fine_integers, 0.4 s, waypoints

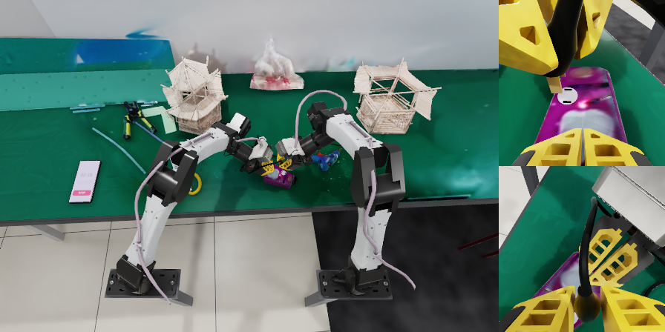R 355 -106 98, -19 73 -66, 92 37 15, 16. L 357 -72 42, -35 -83 -44, -92 38 2, 0. Camera -112 -1 929, 48 0 -88, 0 -100 0
35508,-10601,9762,-12866,-20460,-7515,1593,35740,-7168,4239,11804,-17342,7099,0

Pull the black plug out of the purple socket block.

35514,-10794,9571,-12945,-20564,-7404,0,35533,-6431,1352,12493,-17532,6403,0
